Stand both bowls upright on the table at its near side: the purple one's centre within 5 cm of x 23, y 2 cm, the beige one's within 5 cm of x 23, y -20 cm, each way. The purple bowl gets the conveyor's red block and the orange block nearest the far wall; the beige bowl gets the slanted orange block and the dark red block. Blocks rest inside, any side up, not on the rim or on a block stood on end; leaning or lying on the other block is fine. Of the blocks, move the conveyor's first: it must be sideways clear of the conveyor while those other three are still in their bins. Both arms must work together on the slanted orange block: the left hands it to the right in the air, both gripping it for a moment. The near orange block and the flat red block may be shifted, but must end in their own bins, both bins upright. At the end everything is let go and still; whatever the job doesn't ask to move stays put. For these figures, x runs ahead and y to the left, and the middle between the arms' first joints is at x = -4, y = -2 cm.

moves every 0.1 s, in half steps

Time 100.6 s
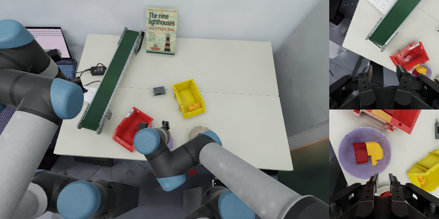C566 R511704310522592532518464592021 L427652325505600495591498542048

R497488503
R497496503
R497496503
R497496503
R497496503
hold
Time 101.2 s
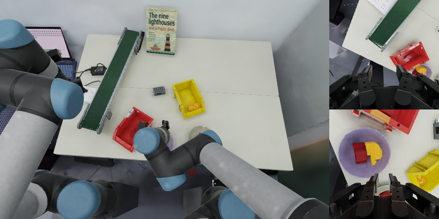C566 R511704311522592532518464591021 L427652325505600495591498542048

hold
hold
hold
hold
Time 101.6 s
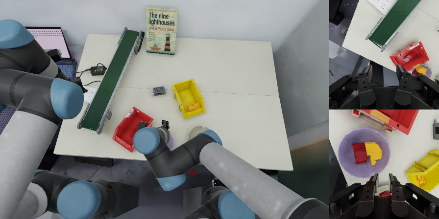C566 R510703311522592532518464591021 L427652325505600495591498542048

hold
hold
hold
hold
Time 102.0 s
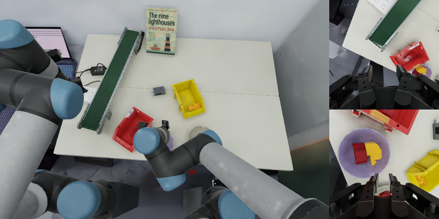C566 R510703311522592532518464591021 L427652325505600495591498542048

hold
hold
hold
hold
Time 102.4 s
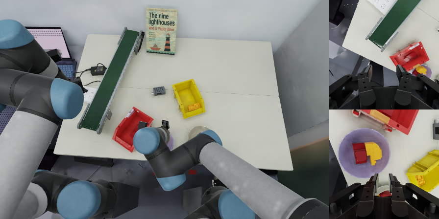C566 R510703311522592532518464591021 L427652325505600495591498542048

done
